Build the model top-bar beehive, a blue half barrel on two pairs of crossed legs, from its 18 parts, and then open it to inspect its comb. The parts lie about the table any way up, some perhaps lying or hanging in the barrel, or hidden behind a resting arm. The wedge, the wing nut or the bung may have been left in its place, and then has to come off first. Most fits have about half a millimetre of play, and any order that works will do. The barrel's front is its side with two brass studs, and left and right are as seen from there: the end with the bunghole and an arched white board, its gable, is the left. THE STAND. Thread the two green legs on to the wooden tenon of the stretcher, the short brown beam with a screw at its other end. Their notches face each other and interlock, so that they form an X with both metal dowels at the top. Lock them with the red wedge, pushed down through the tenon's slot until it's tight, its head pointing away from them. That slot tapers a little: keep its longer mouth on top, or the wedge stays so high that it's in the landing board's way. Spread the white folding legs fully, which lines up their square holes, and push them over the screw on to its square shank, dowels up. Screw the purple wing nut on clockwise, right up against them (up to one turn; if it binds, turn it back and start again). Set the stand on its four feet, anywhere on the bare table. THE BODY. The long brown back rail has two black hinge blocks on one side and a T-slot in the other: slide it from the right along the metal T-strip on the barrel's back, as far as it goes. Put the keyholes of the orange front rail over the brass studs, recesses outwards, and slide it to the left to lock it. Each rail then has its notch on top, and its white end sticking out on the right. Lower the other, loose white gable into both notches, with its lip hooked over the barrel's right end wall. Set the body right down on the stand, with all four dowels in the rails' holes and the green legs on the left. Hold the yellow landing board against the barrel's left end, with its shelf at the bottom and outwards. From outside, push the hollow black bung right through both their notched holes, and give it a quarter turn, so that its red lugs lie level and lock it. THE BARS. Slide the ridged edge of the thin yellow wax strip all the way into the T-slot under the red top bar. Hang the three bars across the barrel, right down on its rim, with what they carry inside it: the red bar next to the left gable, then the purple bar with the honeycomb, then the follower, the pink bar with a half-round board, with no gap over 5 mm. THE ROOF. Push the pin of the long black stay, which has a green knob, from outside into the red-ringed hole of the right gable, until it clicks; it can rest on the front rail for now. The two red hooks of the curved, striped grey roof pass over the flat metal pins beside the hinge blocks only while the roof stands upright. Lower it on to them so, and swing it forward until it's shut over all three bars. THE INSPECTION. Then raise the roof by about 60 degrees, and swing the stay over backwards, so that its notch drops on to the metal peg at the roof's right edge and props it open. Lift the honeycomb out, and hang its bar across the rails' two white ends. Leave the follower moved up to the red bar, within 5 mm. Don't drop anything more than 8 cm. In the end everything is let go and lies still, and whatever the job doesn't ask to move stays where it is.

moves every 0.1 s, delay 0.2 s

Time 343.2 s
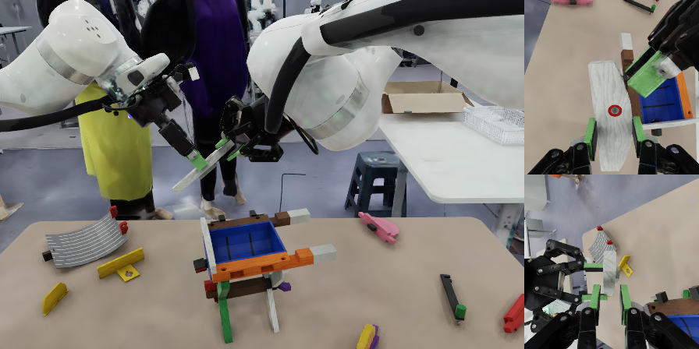C526 R482570420433561543562577487026e580513293 L471579421562578490519473406042e404517312

R491507505499501500500
R492507506
R493505506
R495503505
R494504505
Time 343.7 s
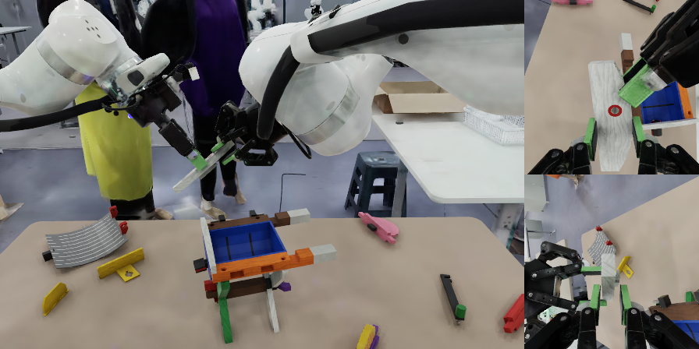C526 R479572421433561543562577486026e578514295 L471579421562578490519473406042e404517312

R494505505
R494504504
R494504505
R495503504
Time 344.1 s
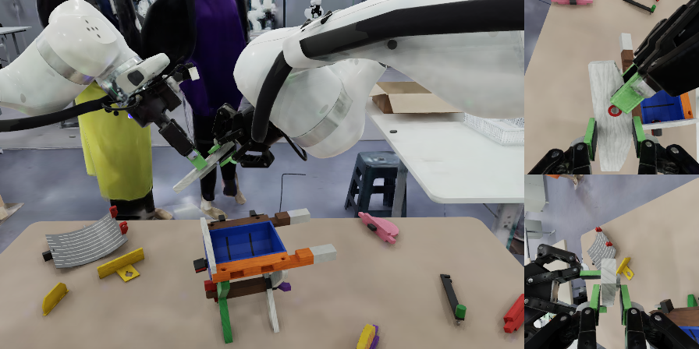C526 R478574423433561543562577486026e577515297 L471579421562578490519473406042e404517312

R497501503
hold
R499500501500500500475
R499500501500500500475
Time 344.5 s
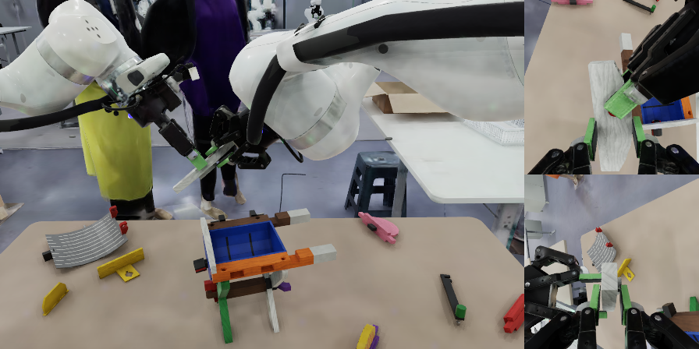C526 R476575424433561543562577486026e576515298 L471579421562578490519473406042e404517312

R499500501500500500478
R500500500500500500486
R500500500500500500486
R500500500500500500486
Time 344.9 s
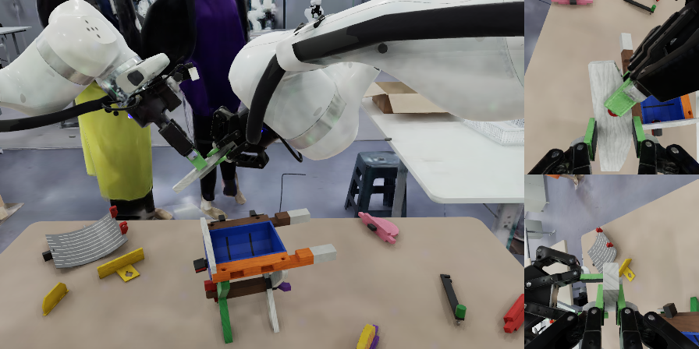C526 R476575424433561543562577486015e576515298 L471579421562578490519473406042e404516312

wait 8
L500500499500499500514
L500500499500499500510
L501500500500500500510
L500500501
L499501502
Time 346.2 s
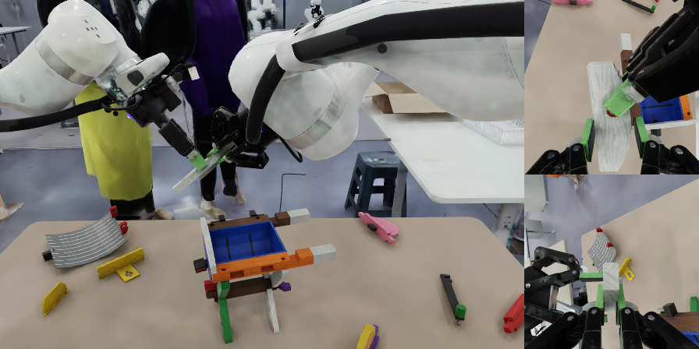C526 R476575424433561543562577486015e576515298 L472578420562578491519473406052e404516311

L499501501
L499501501
L499502501
L499502501
L499502501
L499501502
L499502502
L499501502
L494495503
L489489503
L486486503
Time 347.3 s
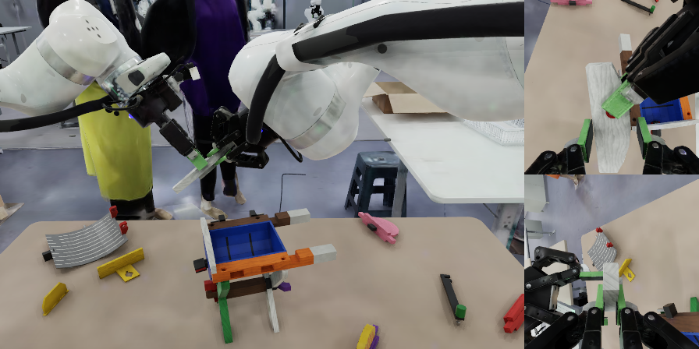C526 R476575424433561543562577486015e576515298 L471578421562578491519473406052e403516312

L487487502
L493493501
L497498501
hold
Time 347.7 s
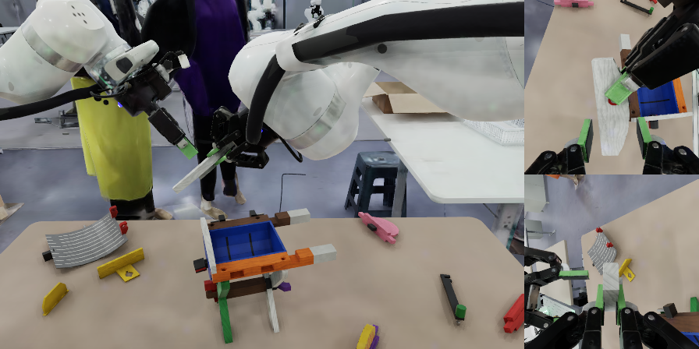C526 R476575424433561543562577486015e576515298 L467573422562578490519473405052e402516312

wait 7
R508501501496506503490 L502499500496493499500
R515502502491512506490 L505498500492486498500
R520503501490514507490 L507497498492483497500
R518502501490514508490 L507496497492483497500
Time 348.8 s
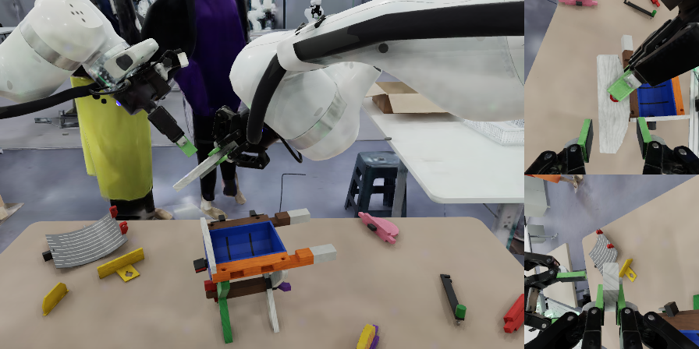C526 R479575424435561545556579476015e576515297 L467573423564577492528467410052e402516311

R518502501490514508490 L506496497492484497495
R518503501489514508490 L506497498491484496495
R519502501489514508490 L506497498491483497494
R519502502490514507490 L506495497492484497500
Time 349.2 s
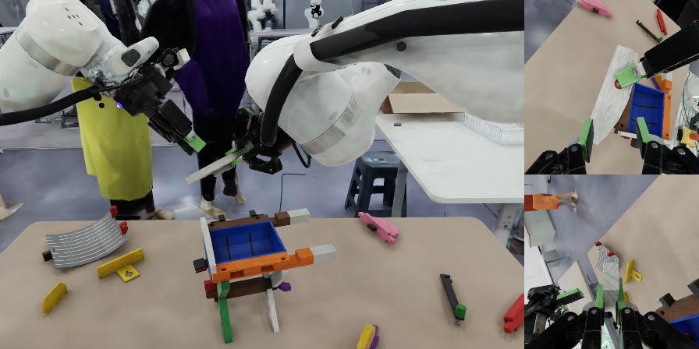C526 R487576425437560549539579453015e579513295 L470571422568573499548455425047e401514306

R519502502490514507490 L506494497492484497500
R518502501490514507490 L506496497491483497500
R518502500490514507490 L506497497491483497495
R518502501490514507490 L507496497492484497495
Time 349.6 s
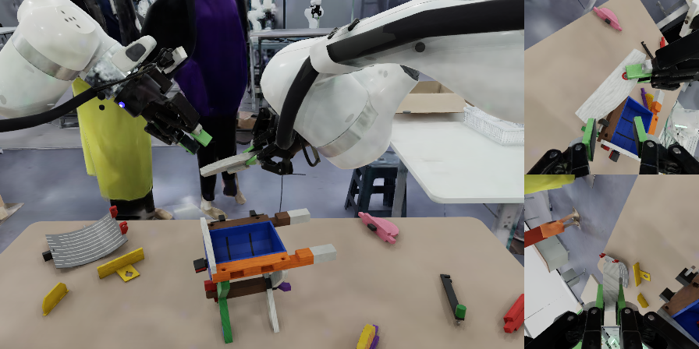C526 R495577426441561553518574435015e581512293 L472569422570571507562444446045e401512302

R518502501490514508490 L506496498492484497494
R518502502490514508490 L506497498492484497500
R518503501490514507490 L507497497492484497500
R518503501489514507490 L506497497491483497500
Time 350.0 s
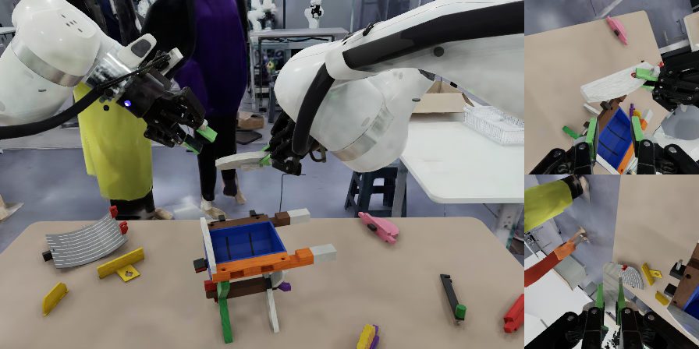C526 R503577427445562556494564423015e584511291 L475567421570569515570435470037e400511298

R511502500494508504490 L506497498491483498495
R504500500 L506498498492484498495
L506499498492484498495
L506499499491483497500
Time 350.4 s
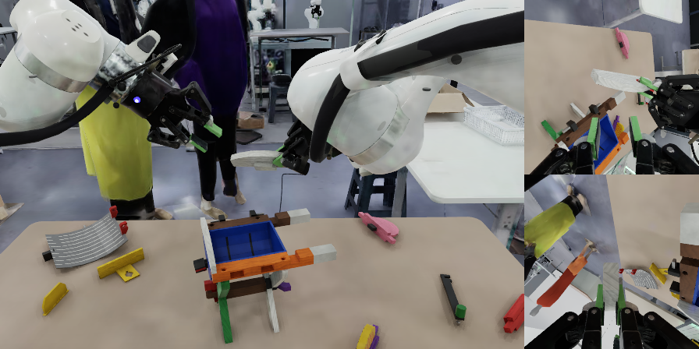C526 R507578427448564557480556419015e585511290 L478566421568569523572430497032e400510294

L507499499491483498500
L507500499492484498500
L506501499492484498500
L505501500491484498500
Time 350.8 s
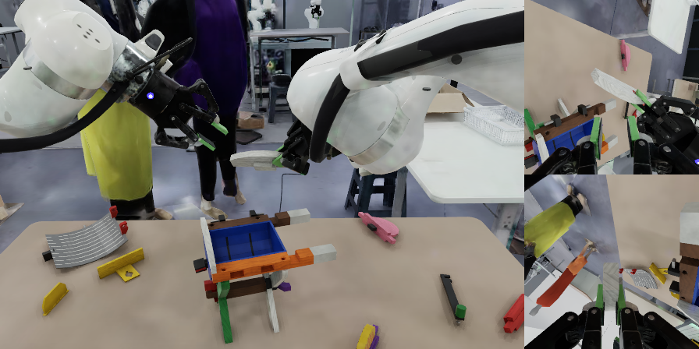C526 R507578427448564557480556419015e585511290 L481565421565570530566429524031e400509292

L506501500491484498500
L507501501491483498500
L506503501492483498500
L506504502492484498500
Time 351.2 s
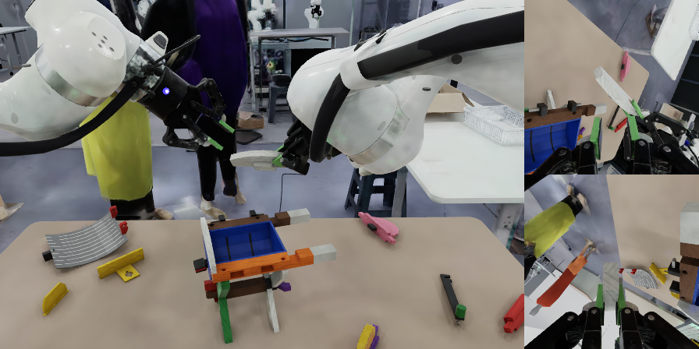C526 R507578427448564557480556419015e585511290 L484565422559572536554431548031e401509291

L506505502491484498500
L506505503491483498500
L506504503492483498500
L506504502492484498500
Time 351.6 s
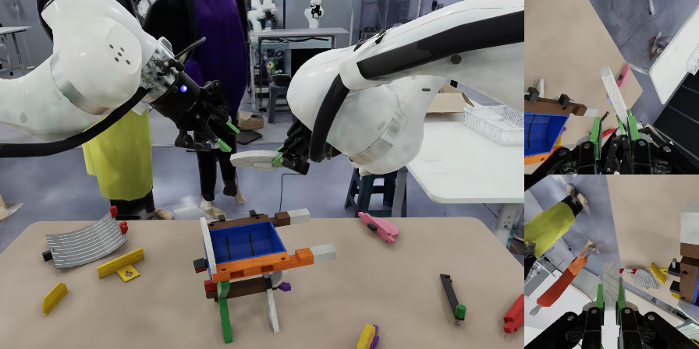C526 R507578427448564557480556419015e585511290 L486567423553575540537438569031e402510292

L505506503494489499500
L504505504497495500500
L504506504498497500500
L504505503499497499500
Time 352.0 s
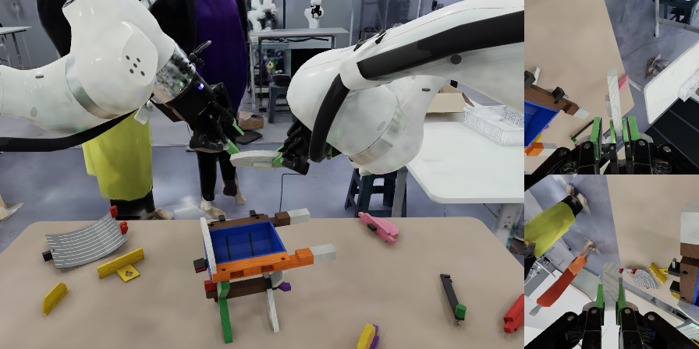C526 R507578427448564557480556419015e585511290 L489569424547578541524444579031e403510293

L504505503499497499500
L504506502499497500500
L502504501
hold
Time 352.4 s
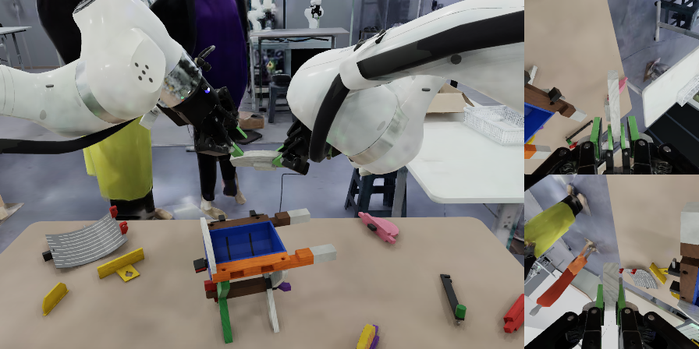C526 R507578427448564557480556419015e585511290 L490571425546578542520445581031e404511295

hold
hold
L503505504
L506509507
L506508507
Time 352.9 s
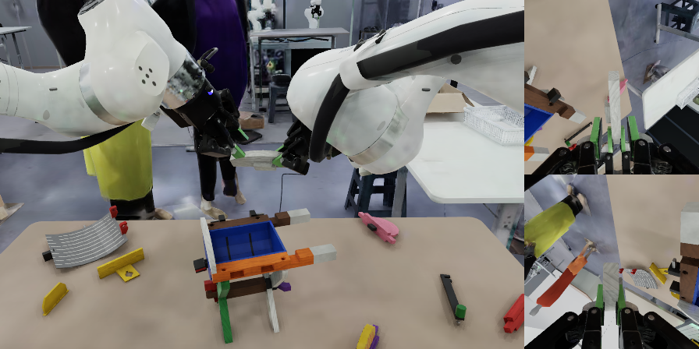C526 R507578427448564557480556419015e585511290 L490572426546579542520445581031e405511297

L506506505500501500500
L504504502
L504507503
L503504503
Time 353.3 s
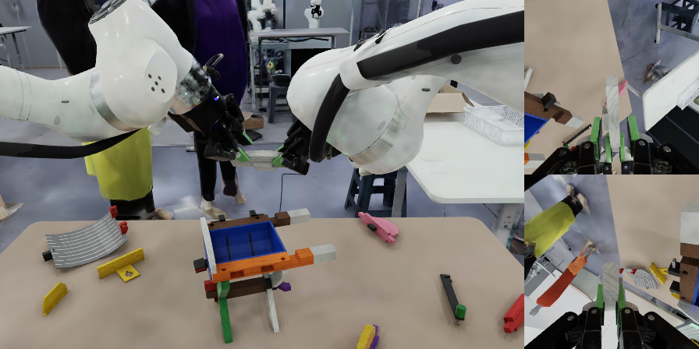C526 R507578427448564557480556419015e585511290 L493575428546579542520445581031e406512299

L503503502
L504504502
L505506503
L504505504
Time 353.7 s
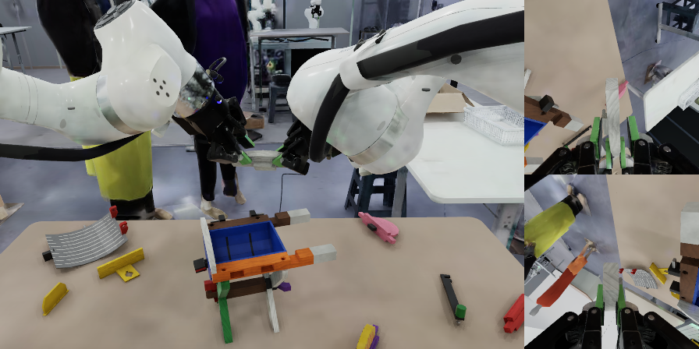C526 R507578427448564557480556419015e585511290 L494577429546579541520445581031e407513301

L502501501
hold
L500500499500500500469
L500500499500500500469
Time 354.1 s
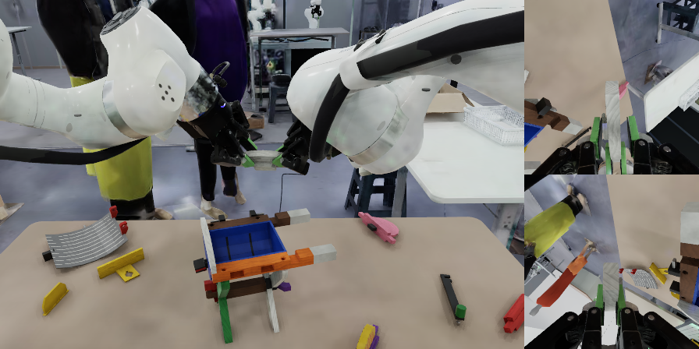C526 R507578427448564557480556419015e585511290 L494578430546579541520445581031e408513302

L500500499500500500472
L500500499500500500482
L500500500500500500486
L500500500500500500486
